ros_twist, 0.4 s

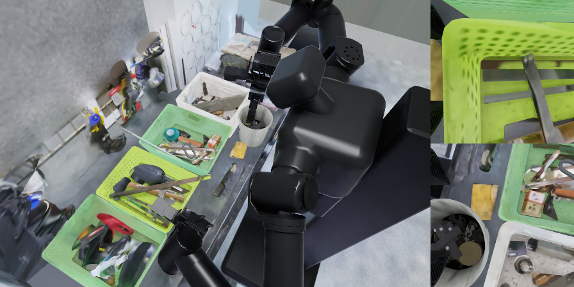R 220 -145 199, 3 7 -100, 26 -96 -6, 77. L 265 341 13, 29 -1 -96, -2 -100 1, 73. Camera 28 504 998, 26 -48 -83, -88 -48 0

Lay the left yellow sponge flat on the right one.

right_twist: {linear: {x: 0.004, y: -0.143, z: 0.020}, angular: {x: 0.03, y: 0.03, z: -0.67}}
right_gripper: {position: 0.078}
left_twist: {linear: {x: -0.076, y: -0.015, z: 0.150}, angular: {x: 0.00, y: 0.00, z: 0.00}}
left_gripper: {position: 0.032}
